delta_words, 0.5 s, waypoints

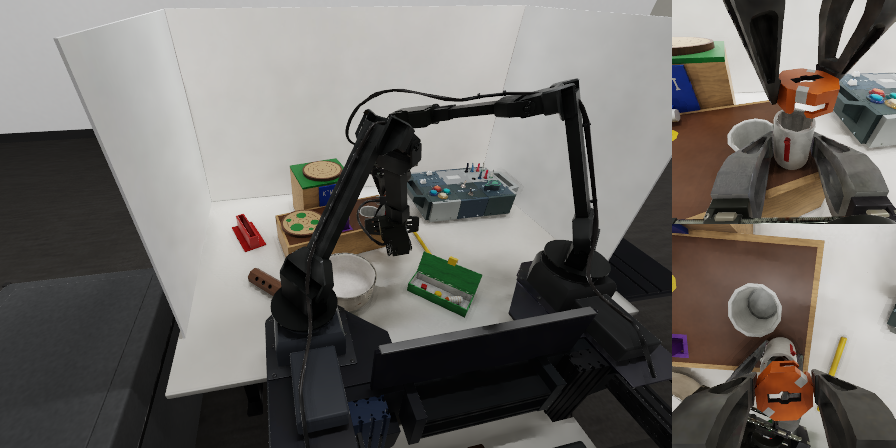R 157 492 826, -1 100 1, 91 0 42, 45. L 155 554 813, -1 17 99, 100 -2 2, 37. Camera 664, 0 59 81, 100 0 0

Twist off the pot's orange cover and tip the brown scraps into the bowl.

R right 12 up 11 away 3 tipnear 1 tipright 1 close 45 L close 37
